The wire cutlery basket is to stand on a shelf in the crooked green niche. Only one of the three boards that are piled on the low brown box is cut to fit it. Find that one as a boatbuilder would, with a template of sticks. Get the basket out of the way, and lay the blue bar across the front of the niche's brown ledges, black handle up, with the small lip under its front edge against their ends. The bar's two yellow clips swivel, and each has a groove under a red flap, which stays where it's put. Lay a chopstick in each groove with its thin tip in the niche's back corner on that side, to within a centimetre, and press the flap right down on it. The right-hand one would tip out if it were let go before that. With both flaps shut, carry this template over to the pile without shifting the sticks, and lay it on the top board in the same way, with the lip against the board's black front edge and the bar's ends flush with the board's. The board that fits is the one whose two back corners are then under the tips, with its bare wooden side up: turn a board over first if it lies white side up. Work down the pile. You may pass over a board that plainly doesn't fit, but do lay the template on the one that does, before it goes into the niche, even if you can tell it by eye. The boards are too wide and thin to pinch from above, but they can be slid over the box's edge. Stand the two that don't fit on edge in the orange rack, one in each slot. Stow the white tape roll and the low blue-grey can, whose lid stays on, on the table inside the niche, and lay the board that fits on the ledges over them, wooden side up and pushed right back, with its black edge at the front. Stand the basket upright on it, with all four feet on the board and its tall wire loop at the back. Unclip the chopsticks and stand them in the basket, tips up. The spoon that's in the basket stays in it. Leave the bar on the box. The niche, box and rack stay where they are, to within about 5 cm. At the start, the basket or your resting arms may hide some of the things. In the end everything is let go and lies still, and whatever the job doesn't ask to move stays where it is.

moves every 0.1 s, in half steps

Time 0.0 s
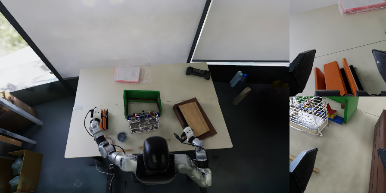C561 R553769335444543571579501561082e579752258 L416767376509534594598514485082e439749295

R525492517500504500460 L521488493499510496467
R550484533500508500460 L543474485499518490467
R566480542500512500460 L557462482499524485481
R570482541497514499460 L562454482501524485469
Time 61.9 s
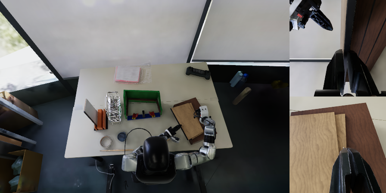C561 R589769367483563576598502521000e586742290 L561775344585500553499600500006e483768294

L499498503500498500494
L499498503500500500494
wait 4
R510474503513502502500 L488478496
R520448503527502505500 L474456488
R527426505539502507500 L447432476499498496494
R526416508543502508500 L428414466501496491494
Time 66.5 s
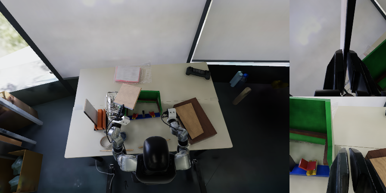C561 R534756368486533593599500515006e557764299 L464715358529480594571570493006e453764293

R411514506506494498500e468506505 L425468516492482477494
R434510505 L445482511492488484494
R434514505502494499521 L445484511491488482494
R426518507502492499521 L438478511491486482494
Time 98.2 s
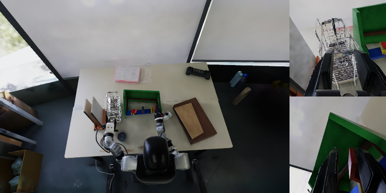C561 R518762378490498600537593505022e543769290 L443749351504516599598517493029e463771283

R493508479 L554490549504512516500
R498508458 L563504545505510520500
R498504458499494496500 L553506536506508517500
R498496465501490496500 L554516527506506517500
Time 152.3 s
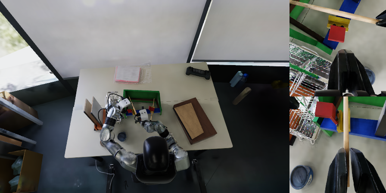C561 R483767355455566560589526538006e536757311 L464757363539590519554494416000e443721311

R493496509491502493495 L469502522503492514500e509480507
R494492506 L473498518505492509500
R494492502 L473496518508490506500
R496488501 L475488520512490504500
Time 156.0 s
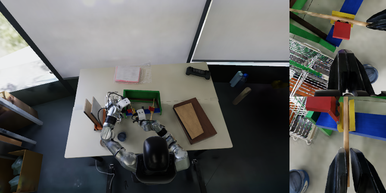C561 R479774358455568558589525539006e536756312 L462758364536592517555494416000e444719312

R498508505 L484490514510494503500
R500508500 L483490512510494503500
R500506500 L483490512507494502500
R500506500 L485490512507494502500
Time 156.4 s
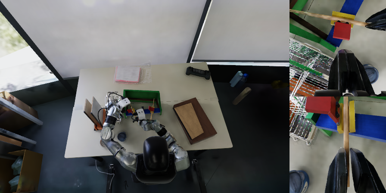C561 R478774358455568558588525539006e535755312 L462758364536592517554495416000e444719312

R500506500 L483492512507492502500
R500506500 L483490512508492504500
R500506500 L483490512508492504500
R502508499 L483490512507494502500
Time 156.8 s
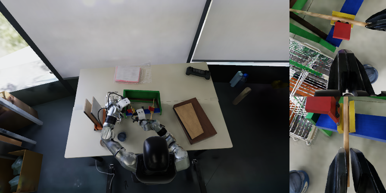C561 R478774358455568558588525539006e535755312 L462758364536592517555494417000e444719312

R502506499 L485490512508494504500
R500506500 L483490512508494504500
R500506500 L483490512508494504500
R502506499 L483490512508494504500
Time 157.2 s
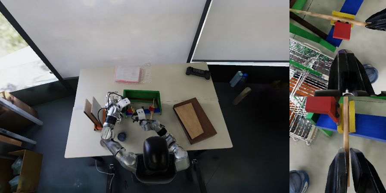C561 R478774358455568558588525539006e535755312 L462758364536592517555494416000e444719312

R502506499 L485490512510494503500
R502510499502500499495 L480516516513490502500
R502514499504500501495 L476540517517486500500
R502512499 L491536522516486498500
R502512499 L511512530517490500500
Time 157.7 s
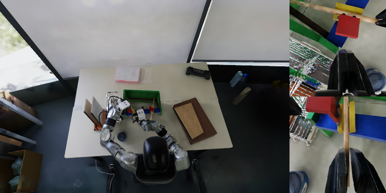C561 R478774358454566559588525540006e536756311 L462765365535591522558498418000e443723311

R502512499 L525494536513492502500
R502512499 L531492533509492501500
R504512499 L531490533507492502500
R504512499 L527490533507492502500
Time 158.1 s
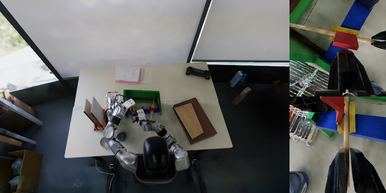C561 R478774358454566559588525540006e536756311 L470766368536590523557498418000e447724315

R504512499 L520494531507492502500
R504512499 L513498529508492504500
R504512499 L500496523508492504500
R504512499 L492500520508492504500
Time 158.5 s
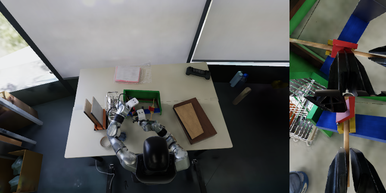C561 R478774358454566559588525540006e536756311 L475767370536590523558498418000e451725318

R504512499 L492502520510492503500
R504512499 L492504518509494501500
R504512499 L491504516507494502500
R504512499 L490508514507494502500
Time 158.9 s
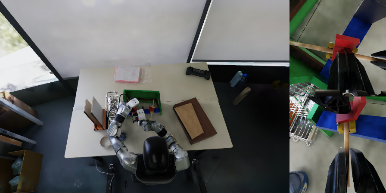C561 R478774358454566559588525540006e536756311 L476769371536590524558499419000e451726318

R504512499 L488508513507494502500
R504512499 L486508514505494502500
R504512499 L485512512505494502500
R504512499 L484512510505494502500
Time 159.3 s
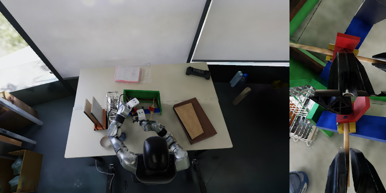C561 R478774358454566559588526540006e536756311 L476770372537590525558499419000e452727318

R504512499 L486512509506494504500
R504512499 L484512510504494505500
R504512499 L484512510504494505500
R503512497 L484512510504494505500
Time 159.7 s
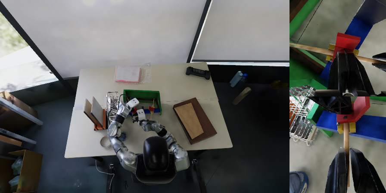C561 R478774358454566559588526540006e536756311 L476770372537589525558499418000e451727318

R503512497 L486512509504494505500
R504512499 L486512509504494505500
R504512499 L484512510504494505500
R504512499 L484512510504494505500
R504512499 L484512510504494505500
R504512499 L486512509504494505500
R504512499 L486512509504494505500
R504512499 L486512509504494505500
R504512499 L484512510504494505500
R504512499 L484492510504494505500
R504512499 L484472510504494505500
R504512499 L475448502504494505500
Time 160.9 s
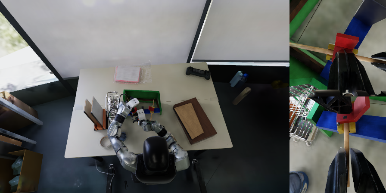C561 R478774358454566559588526540006e536756311 L476768371536590524558499418000e451725318

R504512499 L462426501505492502500
R504512499 L463444503506492504500
R504512499497500497523 L461450497510490499514
R504512499497500497523 L454444491515486495507
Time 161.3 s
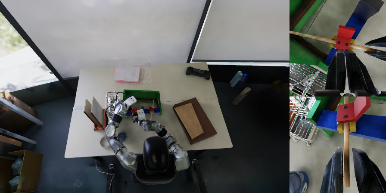C561 R478774358454566559588526540019e536756311 L471758369536589526560500420005e448721315

R504510499499500498515 L457440488522478486512
R504506499 L474450488526476482509
R502506499 L481458490529474479519
R503504501 L485454495532474478514
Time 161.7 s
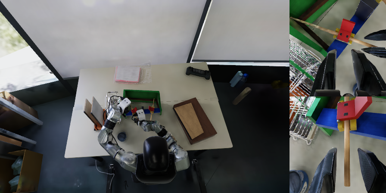C561 R478775358453567558588526540027e536756311 L467753365541582540569501428024e439723307

R510484503 L483454495536472475520
R514466503 L484452497537470474515
R523456500502498499500 L484448497539468473511
R532460495504496499500 L482444498540468475500
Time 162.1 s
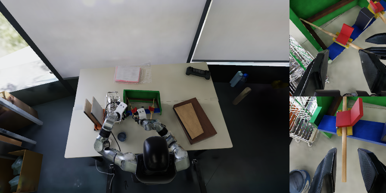C561 R481769358454566559588525540027e537755312 L466751362545568558580499440044e434731299

R552474484508490497486 L476442498540468475500
R567486474514488497486 L475444496539468478500
R551496477510490499493 L477452502529474485500
R549492476513488500492 L479460506520484495500
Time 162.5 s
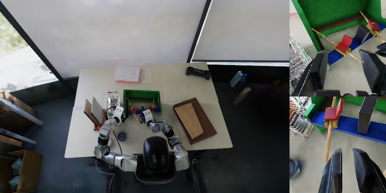C561 R491766355452563561586521547011e545758310 L465746360545551573586496450045e433739293

R557494475515486499492 L477478508511488500500
R550500480512490498500 L477490508505490502500
R547494477512488498496 L477490508505490502500e492486488
R557496475512488498500 L477492508503490503500e492484488
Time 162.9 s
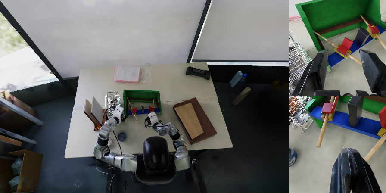C561 R500766351448558562583516554000e553760307 L465744360545550574587497450045e433738292

R553500481510490499500 L479494507503492503500
R540504481508490499500 L481494507503492501500
R540512486508492499500 L477492508503490503500
R538514493507498495500e546496473 L477494508503490503500
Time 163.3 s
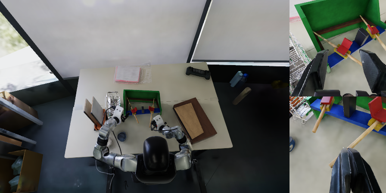C561 R507766348444555561579513560000e562761302 L465744360545550574586496450045e432737291

R522520501e532498478 L477494508503490503500
R509528501 L477494506503490503500
R507534502 L477494506503490503500
R510522503 L477494508503490503500
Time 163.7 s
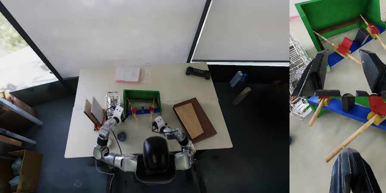C561 R508770347443555562578512561000e565761299 L465745360545550574587496450045e432737291

R510520505 L477492508503490503500
R511522502 L479492507503490503500
R511526502 L479492507503490503500
R511524502 L479492507503492503500
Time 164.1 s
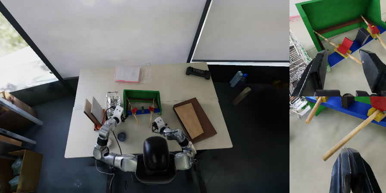C561 R508772347443554562578512561000e566762297 L465745360545550574587496450045e432737291

R509524501 L479492507503492503500
R511522502 L477492508503492503500
R511518502 L476492509504490505500
R511514502 L476492509506490504500
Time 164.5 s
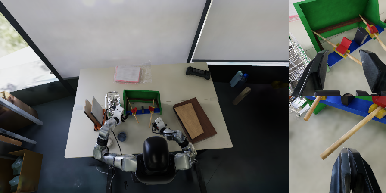C561 R508774347443554562578512561000e566762296 L466745360546550573586495449045e432737291

R511512502 L476490509506488504500
R511512502 L476490509506490504500
R511512502 L477490508504490505500
R511512502 L477492508503490503500
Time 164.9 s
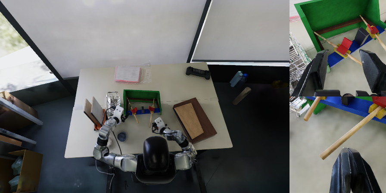C561 R508774347443554562578512561000e566762296 L465745360545550574586496450045e432737291

R511512502 L477492508503490503500
R511512502 L477494508503490503500
R507508502 L477494508503490503500
R504504501 L477494508503490503500
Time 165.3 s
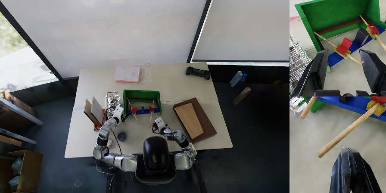C561 R509775347444555562579512560000e567762295 L465744360545550574586496450045e432737291

R504504501 L477494508503490503500
R504504501 L477494508503490503500
R504504501 L481494507503492503500
R502504499 L487496505
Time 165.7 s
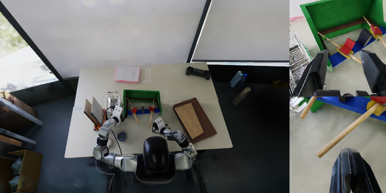C561 R509775347444555562579512560000e567762295 L464744361543549576588497452045e432737291

R502504499 L492498503
R503502501 L492498503
R504502501 L494498502
L494498502
L494498502
L494498502
L494498502
L494498502
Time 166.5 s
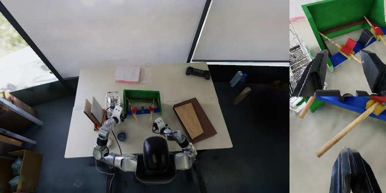C561 R510775347445555562579512560000e567762295 L463744361542549576588498453045e432737291

L494498502
L494498502
hold
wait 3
R491496505499500503500
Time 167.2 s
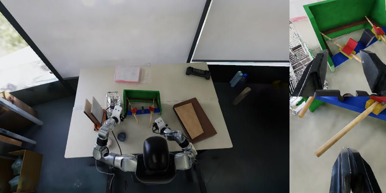C561 R510775347445555562579512560000e566762295 L463744361541549577589498453045e432737291

R483492512497498503500
R479492514
R477496508
R484500502
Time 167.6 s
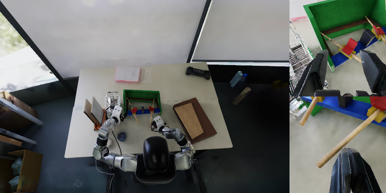C561 R507774350444555562579513560000e564762298 L463744361541549577589498454045e432737291

R483500500
R483500500
R483498500
R482498502
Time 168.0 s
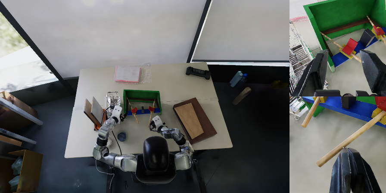C561 R505774350444555562579513560000e562762299 L463744361541549577589498454045e432737291

R480498503
R482498502
R489500500
R494498500
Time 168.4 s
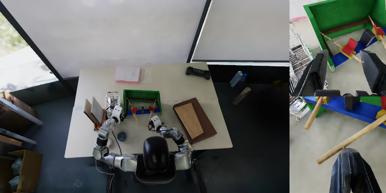C561 R503774350444556561579513560000e561762300 L463744361541549577589498454045e432737291

R494498500
R494498500
R496498499
R496496499
R496496501
R496496501
R496496501
R496496501
R496496501
R496496501
R496496501
R496498501
R496498501
R492498503
R486498503
R488498502
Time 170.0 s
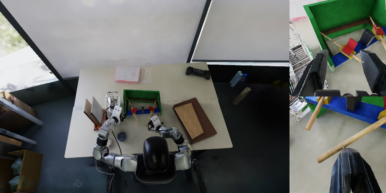C561 R502774350444556561579514560000e560762300 L463744361541549577589498454045e432737291

R492498503
R519486493
R541476485
R558462477 L518510504504490499500
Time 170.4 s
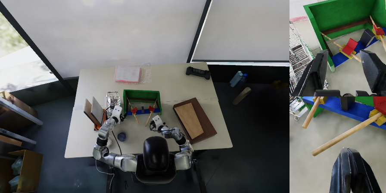C561 R507772349445556562579512559000e563761300 L462744362540549578589499455045e432738291

R560456478501494504500 L536518511510480499500
R553456481503492503500 L548520508512482498500
R553458481503492503500 L545520507513480500500
R555456482503492501500 L546526509511478500500
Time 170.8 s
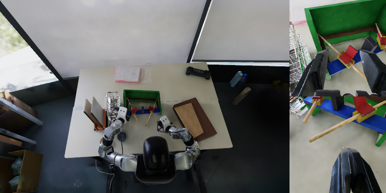C561 R518765347443555561578510562000e573757297 L469747364529541586595501468045e438747295

R560456483504494501500e565452473 L550526508510480499500
R562454482505492502500e564448464 L548526508510478499500
R560450485506494504500 L548526510513478500500
R560448489506494504500 L548526510513478500500
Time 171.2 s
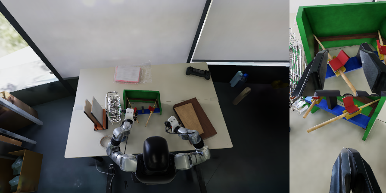C561 R530758343441554560575508566000e583749290 L477751366517535592598500481045e446756298

R564448488505494502500 L548526508513478502500
R571452490506496500500 L548526510513478502500
R575452495506500500500e529456451 L548524508513478502500
R575452495508500499500e526454448 L550524510515478501500
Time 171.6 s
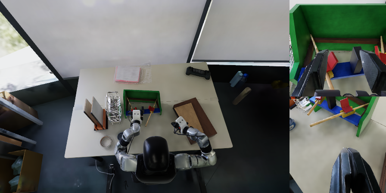C561 R541752339439554557571508570000e588742283 L485755369503527596600500496045e456763298

R575446496511498500500 L552524509515476501500
R571444498511498500500 L550522510515478501500
R578444498510500499500 L535514502509488501500
R577446496510498499500 L521504499505496502500
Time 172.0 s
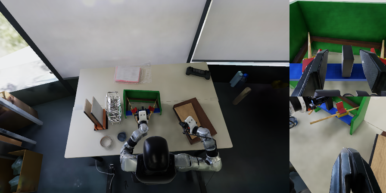C561 R552744337436552557569506572000e590736276 L490758371490521597600501510045e464766298

R573450497510500499500 L515498495
R553464500509500497500 L515498495
R545470501508500497500 L517496494
R542472498 L518496496501506497500
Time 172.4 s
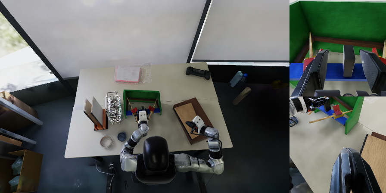C561 R560738336435551557568503574000e591733273 L490759371489521597599502511045e465766298

R542474498 L518496496501506497500
R535478498504502499500 L517496494
R530482500 L517496494
R526484501 L517496494
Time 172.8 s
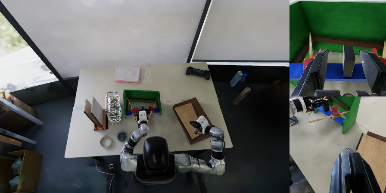C561 R565735335435550557567502574000e591731272 L490759371489521597599502511045e465766298

R523486500503502497500 L517496494
R523488500 L517496494
R523488500 L517496494
R522488501502502499500 L513498495
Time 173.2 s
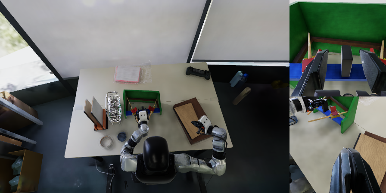C561 R568734335435550558567501574000e591730271 L491758370491520597600501510045e465766298

R515490501 L509500497
R511494502 L506502498
R507496502 L504502499
R507498502 L504502499
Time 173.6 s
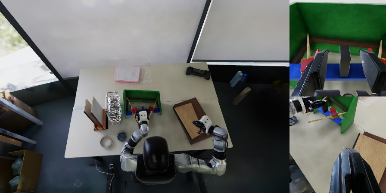C561 R569733335435549558567501574000e591730271 L492758370491520598600501509045e465766298

R507498502
R507498502
R507498502
R507498502
R507498502
R507498502
R507496502
R507498502
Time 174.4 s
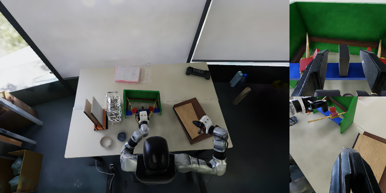C561 R569733335435549558567501574000e591730271 L492758370492520598600501508045e465766298

R505498502
R504498501
R504498501
R504498501
R504498501
R504498501
hold
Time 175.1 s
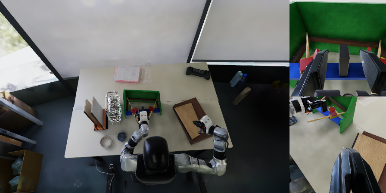C561 R569733335436549558567501574000e591729271 L492758370492520598600501508045e465766298

hold
hold
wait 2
L500510511503500501500
L499520520
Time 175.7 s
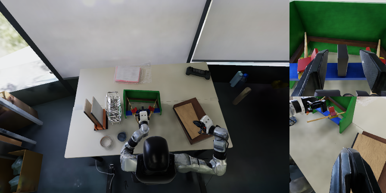C561 R569733335436549559568501574000e591729271 L492759371493520598600500508045e465766298

L494522524504498501500
L493514515
L492510513
L494510513503498503500
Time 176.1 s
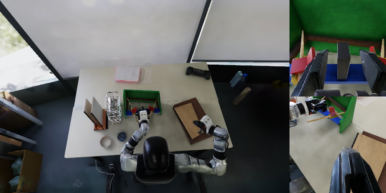C561 R569733335436549559568501574000e591729271 L492762374492519598600499508045e465766298

L494510513
L494508513505498502500
L497508514
L497508514
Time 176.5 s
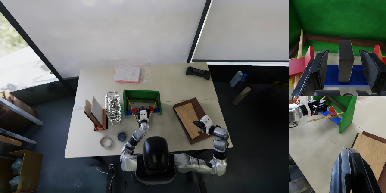C561 R569733335436549559568501574000e591729271 L491765376492518598600500509045e465766298

L495506510
L498498505503500501460
L499494503504500501460
L499494503503500501469
